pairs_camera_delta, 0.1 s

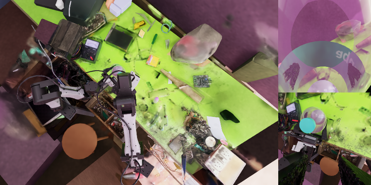R -86 -27 918, -19 -26 95, 80 52 30, 53. L -123 -125 1080, 74 -65 16, 59 75 31, 81. Camera 1506, 0 -18 -98

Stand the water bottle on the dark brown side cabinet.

R: position x=+0 y=-4 z=-4 rotation rx=+1.5 ry=-0.6 rz=-0.4 grip=-1 | L: position x=+4 y=-31 z=-36 rotation rx=-3.1 ry=+2.2 rz=-0.4 grip=-40
